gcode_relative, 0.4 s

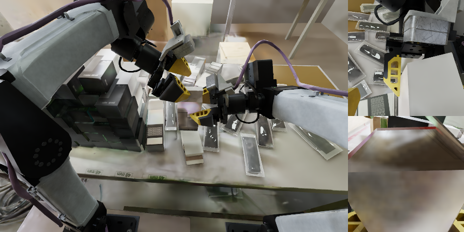R 293 -28 205, 5 98 -21, 99 -1 15, 48. L 310 -2 280, -8 -82 -56, -99 3 10, 94. Camera -17 -1 550, 62 7 -78, 6 -100 -4

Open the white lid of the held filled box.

T1 G91 G1 X0.1 Y-0.5 Z0.0 A0.0 B0.0 C0.0 S43.2
T2 G91 G1 X15.1 Y0.1 Z12.0 A-0.1 B-0.2 C0.2 S94.1
